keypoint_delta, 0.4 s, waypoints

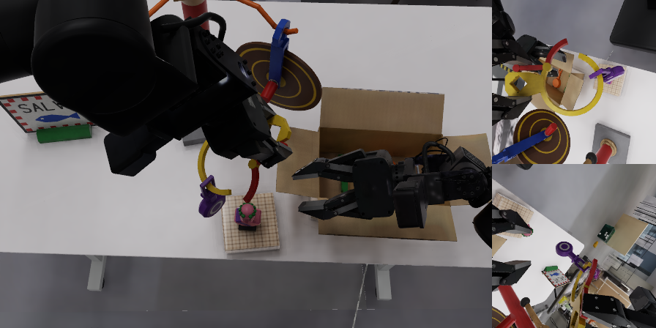R 87 649 245, -92 39 4, -20 -55 81, 41. L 32 529 273, 49 86 17, -32 0 95, 45. Camera 861, 0 91 40, 100 0 0

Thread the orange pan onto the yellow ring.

R526487530543547486515551466 L500500500514500457485500543
